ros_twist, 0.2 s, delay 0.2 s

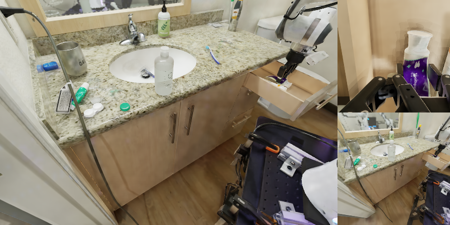R 112 -648 -117, 1 0 -100, 50 87 0, 42. Camera 303 325 366, 32 -63 -71, -88 -48 3

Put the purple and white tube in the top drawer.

twist: {linear: {x: -0.002, y: 0.000, z: 0.000}, angular: {x: 0.00, y: 0.01, z: 0.01}}
gripper: {position: 0.002}
